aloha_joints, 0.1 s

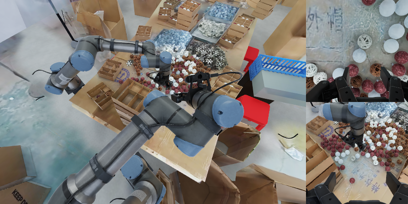R joints -87 -63 -108 -71 127 -48, 382 -431 466, 35 61 -71, 87 -50 0, 87. L joints -131 -142 -46 -83 90 118, 531 -167 116, -1 0 -100, -35 94 0, 58. Camera 34 -604 987, 34 38 -86, 75 -67 0
[-2.293, -2.473, -0.795, -1.448, 1.566, 2.051, 0.66, -1.525, -1.098, -1.886, -1.235, 2.212, -0.845, 1.00]

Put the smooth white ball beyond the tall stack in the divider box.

[-2.299, -2.515, -0.778, -1.424, 1.568, 2.045, 0.66, -1.525, -1.098, -1.886, -1.235, 2.212, -0.845, 1.00]
